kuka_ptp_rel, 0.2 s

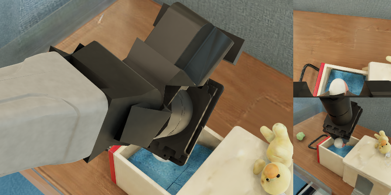R joints -6 69 40 -25 -13 -10, 279 -1 97, 60 15 -78, 16 -98 -7, 29. Camera 23 -181 593, 47 39 -79, 64 -77 0

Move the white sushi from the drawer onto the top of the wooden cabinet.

PTP_REL {A1 -0.49, A2 -1.19, A3 2.04, A4 -0.79, A5 -0.09, A6 -0.14}
GRIP(23.5)
